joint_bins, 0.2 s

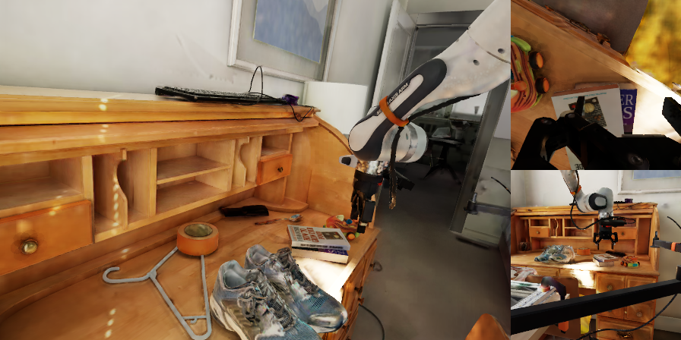R joints -27 31 -10 -110 10 142 -70, 507 -376 109, 1 0 -100, -44 90 -1, 83. Camera 362 466 456, 50 -83 -26, -84 -54 10

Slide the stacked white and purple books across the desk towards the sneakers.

126 132 128 133 128 125 124 255
